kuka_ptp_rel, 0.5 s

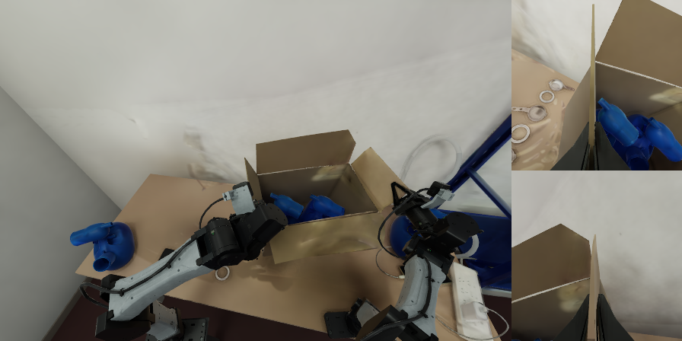R joints -48 60 47 23 -57 30, 308 -442 384, 98 16 9, 18 -91 -38, 6. L joints -68 92 109 -62 -53 -64, 263 17 395, 90 -9 -43, 9 -92 38, 3. Camera -69 9 880, 69 0 -72, -4 -100 -3

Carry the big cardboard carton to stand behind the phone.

R: PTP_REL {A1 -0.26, A2 0.16, A3 0.08, A4 0.08, A5 -0.46, A6 0.06}
R: GRIP(0.0)
L: PTP_REL {A1 -0.19, A2 0.07, A3 0.01, A4 -0.26, A5 -0.25, A6 -0.38}
L: GRIP(0.0)
